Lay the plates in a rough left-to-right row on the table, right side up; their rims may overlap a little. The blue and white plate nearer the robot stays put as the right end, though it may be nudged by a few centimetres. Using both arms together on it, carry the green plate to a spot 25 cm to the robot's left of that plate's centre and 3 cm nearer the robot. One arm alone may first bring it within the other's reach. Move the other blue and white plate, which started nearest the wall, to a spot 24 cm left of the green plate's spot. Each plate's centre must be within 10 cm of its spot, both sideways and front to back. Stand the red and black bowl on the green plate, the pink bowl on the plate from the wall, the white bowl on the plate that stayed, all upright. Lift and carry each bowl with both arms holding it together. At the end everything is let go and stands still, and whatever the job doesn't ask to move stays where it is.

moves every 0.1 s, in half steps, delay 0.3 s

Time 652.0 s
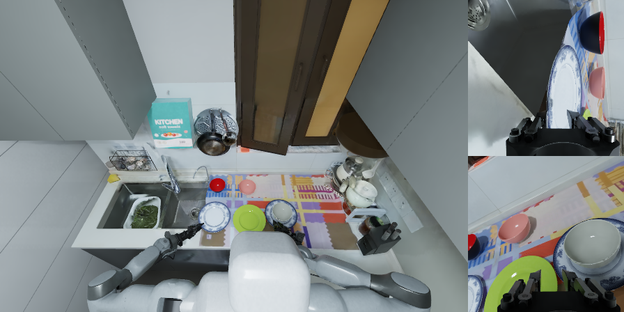C547 R557778371482558579590543489034e644701268 L441811381567541562530409528033e367721275

L497504497
L499504498
L499504498
hold
hold
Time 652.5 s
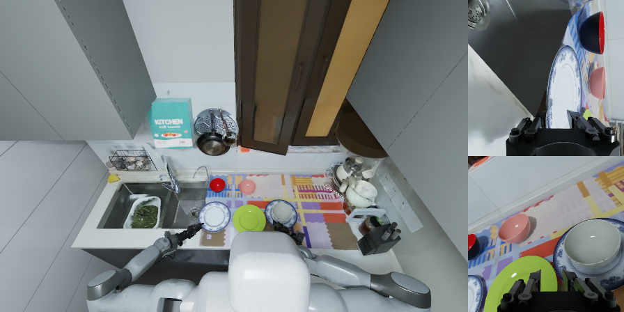C547 R557778371482558579590543489034e644701268 L441811381567541562531409528033e367721275

R481504519501498502500 L486500484
R463506539 L471498472
R434508566500496506500 L462486465499498503500
R413508584501492510500 L465470466498498505500
R402508596501492510500 L491462516493492517500
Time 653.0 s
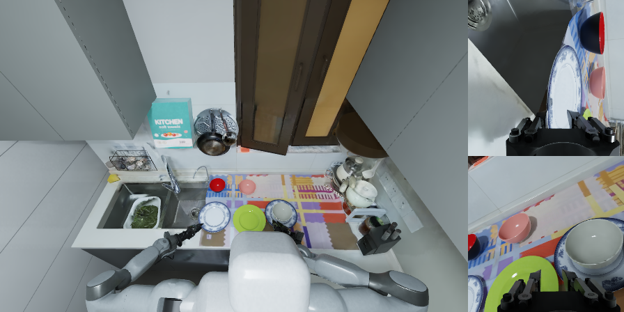C547 R555779373482558579589543489034e643703272 L439811379567541562530409528033e367719274

R399508597501492510500 L517460566492486531500
R395506599501492510500 L541446598496486531500
R397508600501492508500 L540452602494484532500
R397508600501492508500 L540460602492484532500
